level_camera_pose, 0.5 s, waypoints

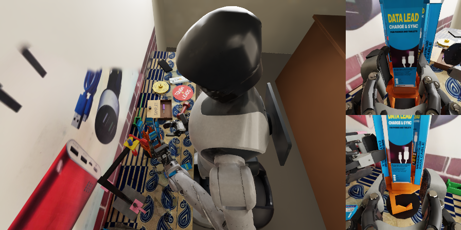R -41 865 496, -95 -14 -29, -29 -1 96, 58. L -100 845 421, -56 -14 82, 83 0 56, 41. Camera 1055, 0 82 57, 100 0 0
R490716374405486471471499596058 L475711355444486582583500556041

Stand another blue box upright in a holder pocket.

R481714370405486473473500596058 L475711355444486582583500556036
